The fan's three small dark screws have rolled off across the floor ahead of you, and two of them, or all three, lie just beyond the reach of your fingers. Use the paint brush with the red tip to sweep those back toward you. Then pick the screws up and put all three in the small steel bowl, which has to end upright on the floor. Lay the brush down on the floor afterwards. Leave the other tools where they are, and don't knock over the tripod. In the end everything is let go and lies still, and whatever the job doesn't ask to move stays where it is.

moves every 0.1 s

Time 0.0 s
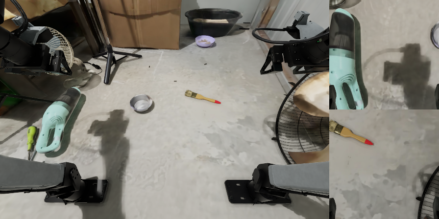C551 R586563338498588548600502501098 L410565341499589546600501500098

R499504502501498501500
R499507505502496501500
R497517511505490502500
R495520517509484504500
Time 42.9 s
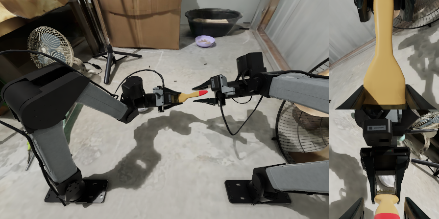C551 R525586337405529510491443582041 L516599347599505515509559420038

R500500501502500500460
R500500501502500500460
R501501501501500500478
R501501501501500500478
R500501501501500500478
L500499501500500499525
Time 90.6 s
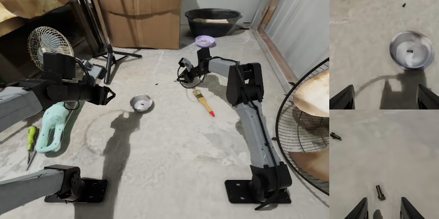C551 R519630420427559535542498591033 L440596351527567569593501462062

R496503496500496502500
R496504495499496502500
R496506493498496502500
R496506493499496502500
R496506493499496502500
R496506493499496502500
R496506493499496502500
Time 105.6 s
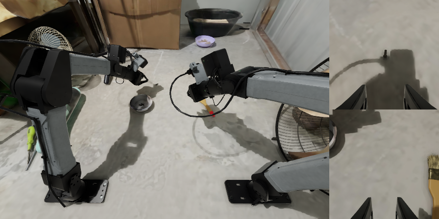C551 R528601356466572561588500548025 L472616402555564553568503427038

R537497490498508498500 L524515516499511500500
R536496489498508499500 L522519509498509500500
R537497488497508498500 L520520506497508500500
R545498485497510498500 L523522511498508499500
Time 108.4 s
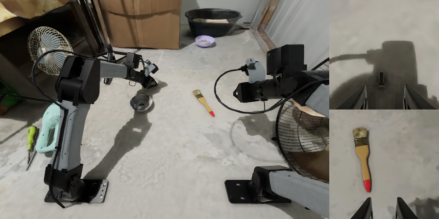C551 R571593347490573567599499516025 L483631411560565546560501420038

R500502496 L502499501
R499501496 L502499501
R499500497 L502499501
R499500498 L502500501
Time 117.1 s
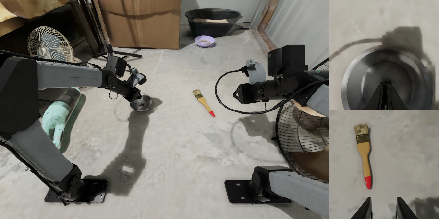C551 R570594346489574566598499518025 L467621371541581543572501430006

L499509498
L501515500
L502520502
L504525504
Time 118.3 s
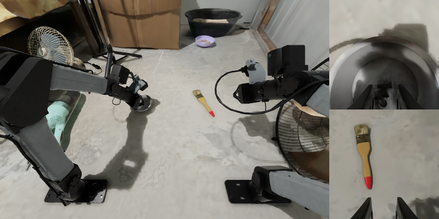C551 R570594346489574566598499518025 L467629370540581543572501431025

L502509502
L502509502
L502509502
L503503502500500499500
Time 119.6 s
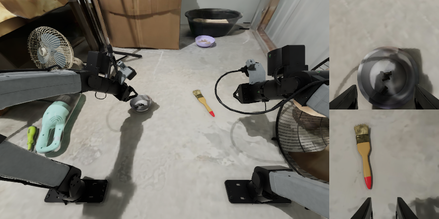C551 R570594346489574566598499518025 L460606364546571554574503433060

L487495478496503500508
L490498481496504500500
L492498484498503500500
L493496487499503499500
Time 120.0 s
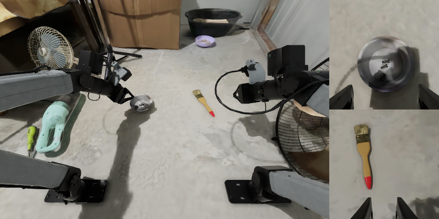C551 R570594346489574566598499518025 L457605360546572552573502432063

L494495489499503499506
L494495490499503499506
L494495490
L495494490
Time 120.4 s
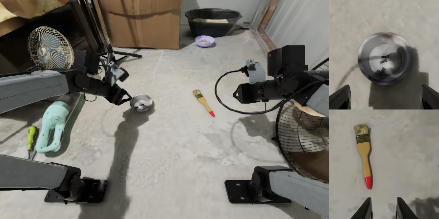C551 R570594346489574566598499518025 L455604358546573551573501432069

L497495492
L498498494
L500500496
L500500496
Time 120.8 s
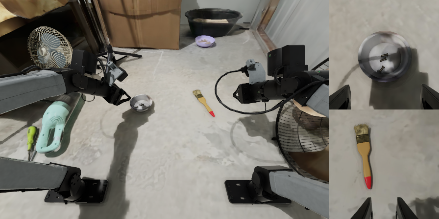C551 R570594346489574566598499518025 L455603357546573551573501431069

L500500497
L500499497
L500499497
L500499497
L500499497
L500499497
L500499497
L500499498
L500499499
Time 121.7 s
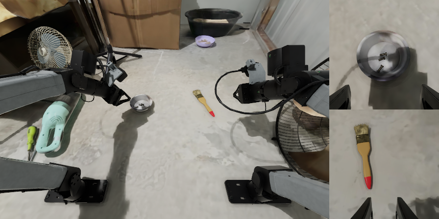C551 R570594346489574566598499518025 L454603356547573550572501431069

hold
hold
hold
hold
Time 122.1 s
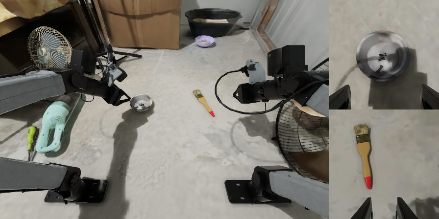C551 R570594346489574566598499518025 L455603356548572550572501430069

hold
hold
hold
hold
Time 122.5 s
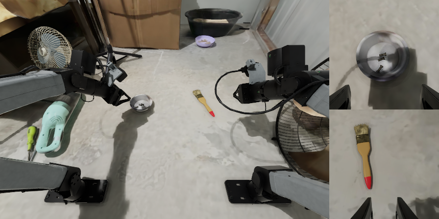C551 R570594346489574566598499518025 L454603356548572550572501430069

hold
hold
hold
hold
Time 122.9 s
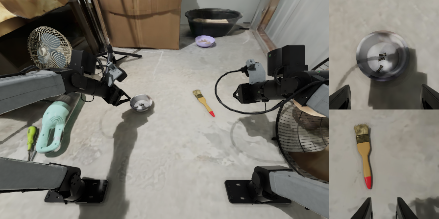C551 R570594346489574566598499518025 L454603356548572550572501430069

hold
hold
hold
hold
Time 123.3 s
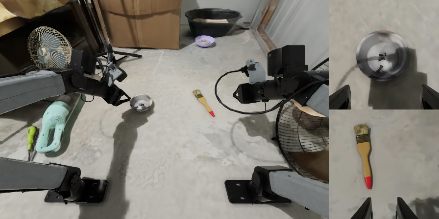C551 R570594346489574566598499518025 L454603356548572550572501430069

done
